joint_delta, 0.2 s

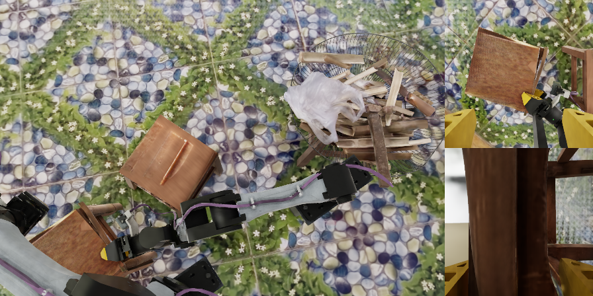R joints 70 188 111 66 -1 84, 209 362 262, 32 93 -20, 3 -22 -98, 58. L joints 28 93 78 -60 -2 10, 303 401 603, 22 15 -96, 33 -94 -7, 64. Camera 25 86 1348, 24 -16 -96, -55 -83 0

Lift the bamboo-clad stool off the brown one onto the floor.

R495516499514494505460 L508472496498542486501
